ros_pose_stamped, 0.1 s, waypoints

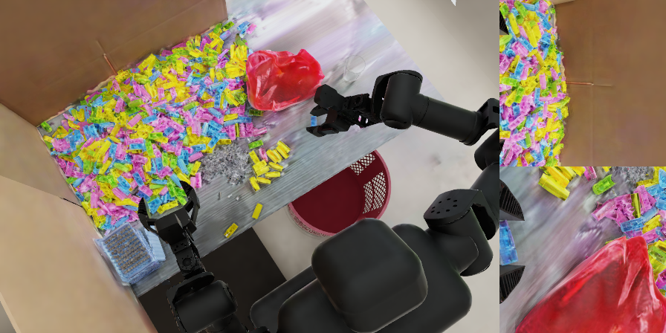R 449 -244 57, 41 36 -84, 65 -76 -1, 46. L 471 227 232, 94 -14 -30, -14 -99 2, 94. Camera 147 167 1326, 22 -14 -97, -54 -84 -1
right_pose: {position: {x: 0.4486, y: -0.2445, z: 0.0571}, orientation: {x: -0.900, y: -0.333, z: -0.264, w: 0.102}}
right_gripper: {position: 0.0460}
left_pose: {position: {x: 0.4715, y: 0.2274, z: 0.2318}, orientation: {x: 0.806, y: -0.049, z: 0.588, w: 0.048}}
left_gripper: {position: 0.0944}

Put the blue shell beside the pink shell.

right_pose: {position: {x: 0.4254, y: -0.2773, z: 0.0520}, orientation: {x: -0.839, y: -0.465, z: -0.249, w: 0.136}}
right_gripper: {position: 0.0359}
